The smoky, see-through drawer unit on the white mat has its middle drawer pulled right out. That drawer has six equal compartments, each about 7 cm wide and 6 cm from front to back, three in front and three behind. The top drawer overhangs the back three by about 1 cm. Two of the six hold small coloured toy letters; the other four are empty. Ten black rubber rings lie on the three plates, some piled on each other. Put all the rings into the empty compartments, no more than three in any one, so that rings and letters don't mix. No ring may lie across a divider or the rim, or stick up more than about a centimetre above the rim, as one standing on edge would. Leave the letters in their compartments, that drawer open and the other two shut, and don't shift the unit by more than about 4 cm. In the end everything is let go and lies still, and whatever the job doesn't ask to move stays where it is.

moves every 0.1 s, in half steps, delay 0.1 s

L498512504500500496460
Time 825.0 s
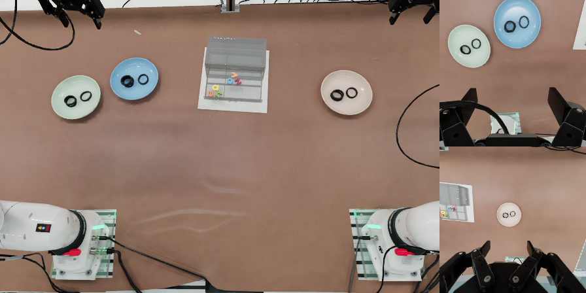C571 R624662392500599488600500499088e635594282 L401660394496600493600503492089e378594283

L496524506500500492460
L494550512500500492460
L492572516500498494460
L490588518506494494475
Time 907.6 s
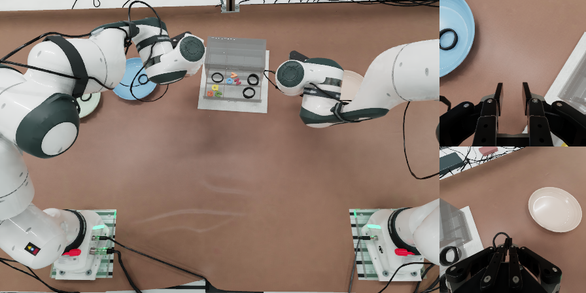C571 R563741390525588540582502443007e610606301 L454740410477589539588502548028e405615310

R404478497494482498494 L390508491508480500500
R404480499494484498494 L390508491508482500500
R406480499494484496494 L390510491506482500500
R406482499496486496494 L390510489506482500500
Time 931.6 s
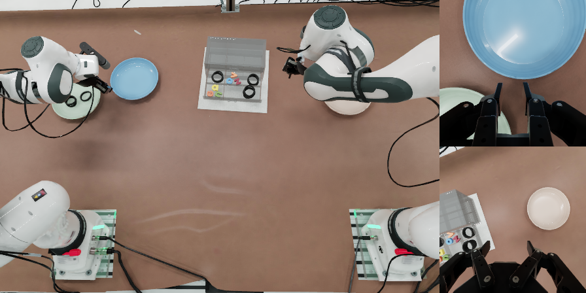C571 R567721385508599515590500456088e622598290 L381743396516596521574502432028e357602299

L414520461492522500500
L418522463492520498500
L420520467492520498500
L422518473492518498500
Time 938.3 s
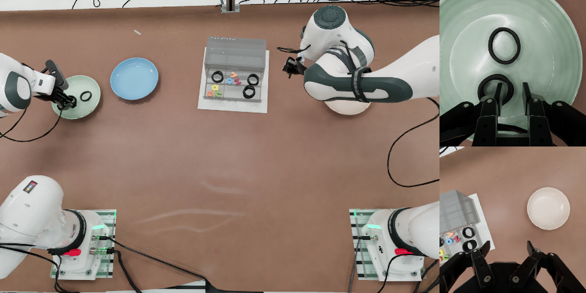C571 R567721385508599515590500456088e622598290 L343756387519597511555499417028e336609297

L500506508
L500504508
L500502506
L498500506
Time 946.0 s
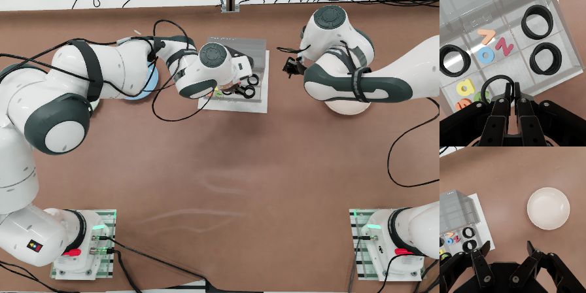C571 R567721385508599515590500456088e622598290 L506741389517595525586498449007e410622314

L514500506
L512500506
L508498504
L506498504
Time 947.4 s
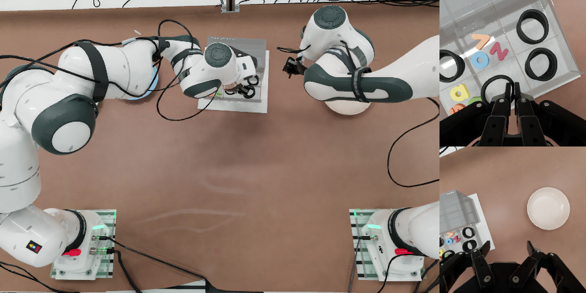C571 R567721385508599515590500456088e622598290 L508742390516595526586499449007e411624315

hold
hold
hold
hold
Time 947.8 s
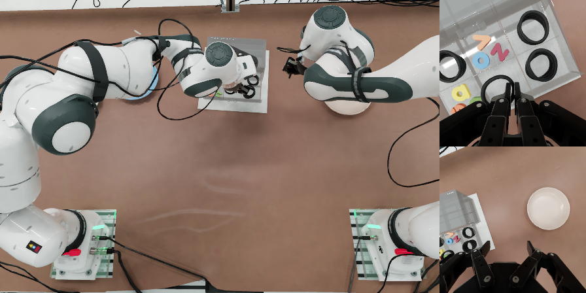C571 R567721385508599515590500456088e622598290 L508741390516595526586500449007e411624315

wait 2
L500508500
L502514502
L502522504
L504526506
L506520504
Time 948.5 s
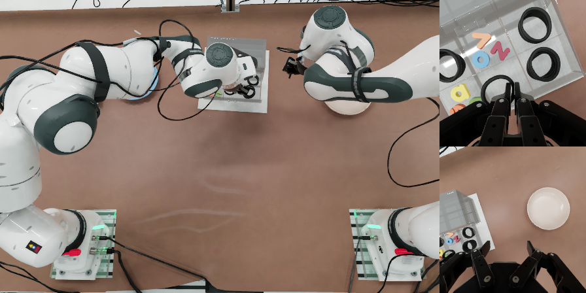C571 R567721385508599515590500456088e622598290 L508743390515596525586500449007e412625315

L506518506
L508516506
L506514506
L508516506
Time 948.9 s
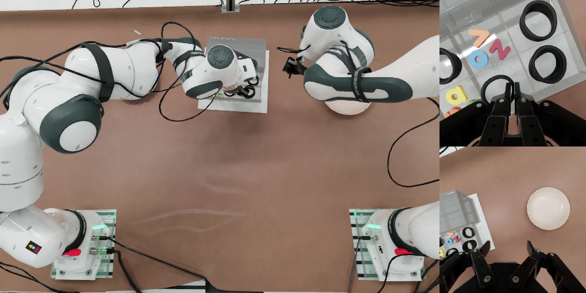C571 R567721385508599515590500456088e622598290 L508747391514596525586500449007e413627317

L508516506
L508512504
L508510504
L508506504
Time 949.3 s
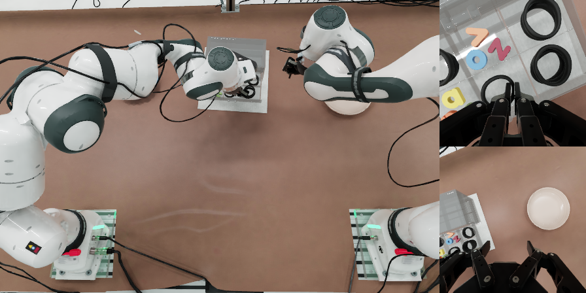C571 R567721385508599515590500456088e622598290 L508749391514596525586500449007e414628317

L508502504
L506500504
L506500504
L506498504
L506498504
L506498502
L506500502
L506500502
L506500502
L506500502
L506498502
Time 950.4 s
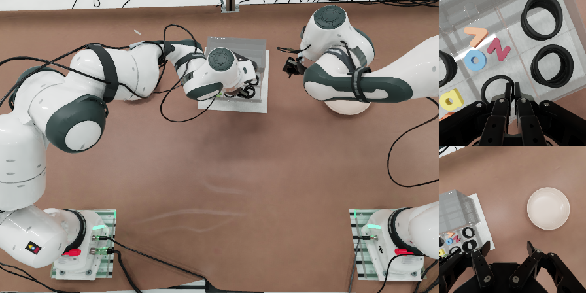C571 R567721385508599515590500456088e622598290 L508750391514596525586500449007e414629317

L504500502
hold
hold
hold
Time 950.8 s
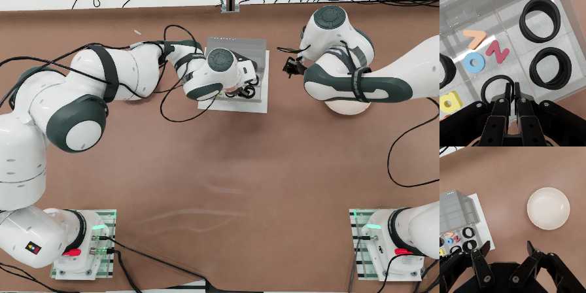C571 R567721385508599515590500456088e622598290 L509750391515596525586500449007e414629317

hold
L500500500502498500514
L500500498500498500510
L500500498500500500510
hold
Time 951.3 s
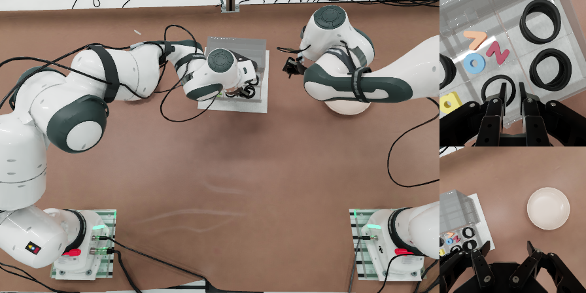C571 R567721385508599515590500456088e622598290 L509750392515595526586500450017e414629317

L496486494
L494474492
L488448484
L480424476
L454414470
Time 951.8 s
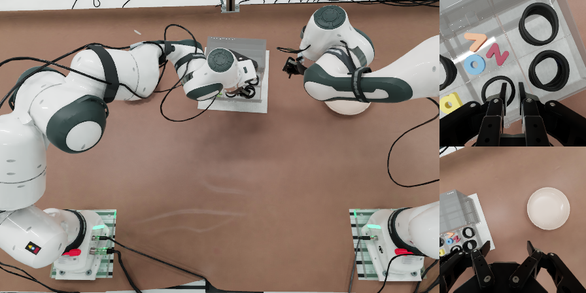C571 R567721385508599515590500456088e622598290 L510747392517595527586499449017e413627316

L424416463496504502500
L394434461494504504511
L376448461494508504511
L370464463494510504510
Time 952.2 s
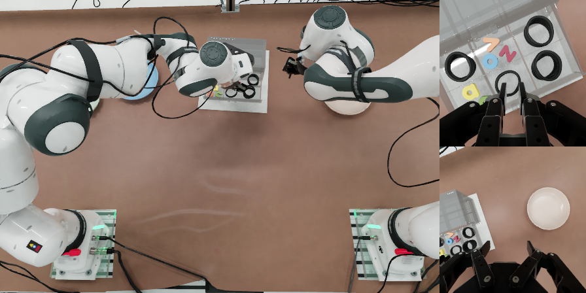C571 R567721385508599515590500456088e622598290 L504738392517594528586500449023e408620313

L372472461494512502500
L376478461494512502500
L380480463494512502500
L380482463494512502500
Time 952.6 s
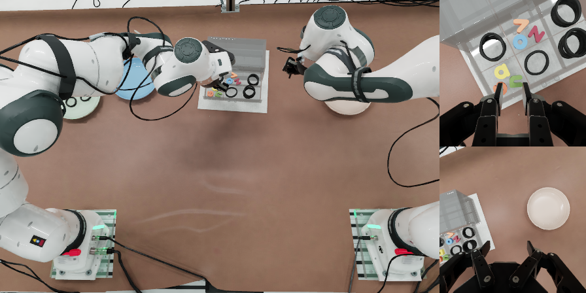C571 R567721385508599515590500456088e622598290 L486735391517595526584500446028e399612310

L382484465496512502500
L382484467496514502500
L382486469498514502500
L382488469498514502500
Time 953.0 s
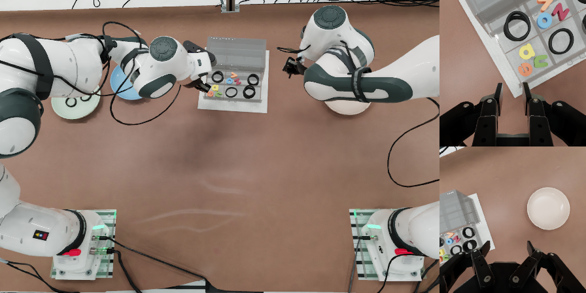C571 R567721385508599515590500456088e622598290 L473735390518595525582500443028e392607307

L382488469498514502500
L382490469498514502500
L382490471498514502500
L382492473500514502500
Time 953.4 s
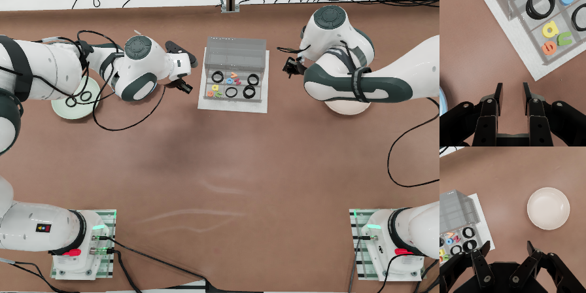C571 R567721385508599515590500456088e622598290 L458735390519596522579499438028e386604304

L384494473500514502500
L384496473500514504500
L386498473500514504500
L386498473500514504500
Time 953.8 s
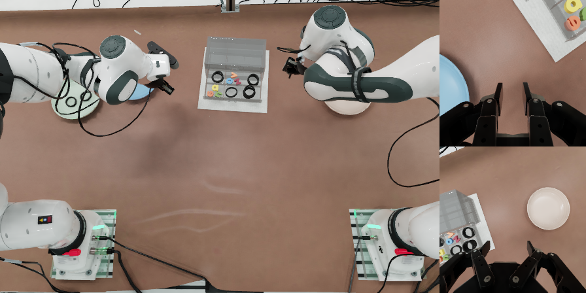C571 R567721385508599515590500456088e622598290 L441736390521596520574498433028e379601301

L386498473500514504500
L386498475500514504500
L386500475502514504500
L386500475502514504500
